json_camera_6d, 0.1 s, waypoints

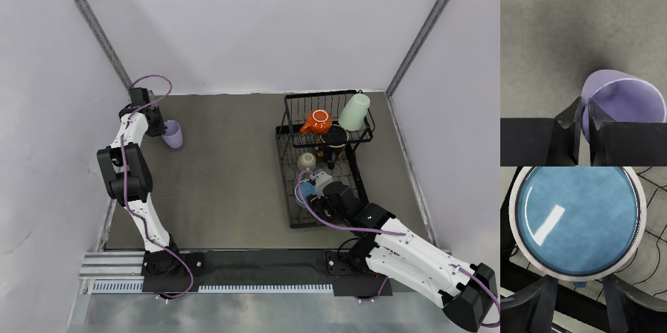R 227 140 920, -31 -13 94, 85 -48 22, 45. L -348 -139 1079, -5 -9 99, 96 -29 3, 5. Camera 962, -3 -48 -88
{"right": {"position": [0.227, 0.140, 0.920], "rotation": [-0.420, -0.870, -0.258, 0.852, -0.476, 0.219], "gripper": 0.045}, "left": {"position": [-0.348, -0.139, 1.079], "rotation": [-0.290, -0.952, -0.098, 0.956, -0.294, 0.027], "gripper": 0.005}}

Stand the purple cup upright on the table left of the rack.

{"right": {"position": [0.227, 0.140, 0.920], "rotation": [-0.420, -0.869, -0.260, 0.849, -0.478, 0.226], "gripper": 0.045}, "left": {"position": [-0.346, -0.141, 1.079], "rotation": [-0.285, -0.953, -0.104, 0.957, -0.288, 0.020], "gripper": 0.000}}
